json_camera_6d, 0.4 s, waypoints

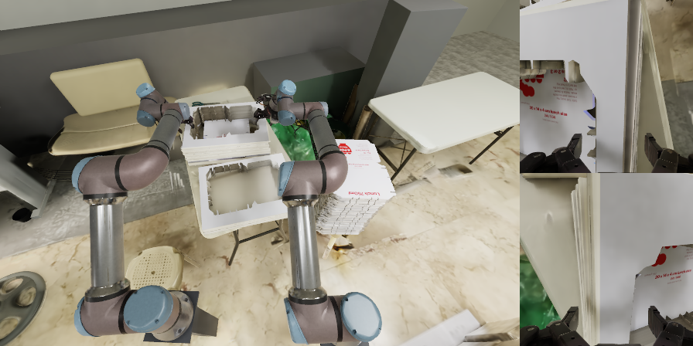R 20 -289 1257, -35 31 89, -94 -13 -32, 84. L -412 -249 1247, 36 40 84, -92 31 24, 77. Camera 958, -2 -62 -79
{"right": {"position": [0.020, -0.289, 1.257], "rotation": [-0.020, 0.942, -0.334, -0.937, -0.134, -0.323], "gripper": 0.084}, "left": {"position": [-0.412, -0.249, 1.247], "rotation": [0.162, 0.862, -0.481, -0.919, 0.309, 0.244], "gripper": 0.077}}

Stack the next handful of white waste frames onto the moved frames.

{"right": {"position": [0.013, -0.277, 1.284], "rotation": [-0.019, 0.942, -0.335, -0.937, -0.133, -0.323], "gripper": 0.084}, "left": {"position": [-0.405, -0.236, 1.271], "rotation": [0.161, 0.861, -0.482, -0.920, 0.308, 0.244], "gripper": 0.077}}
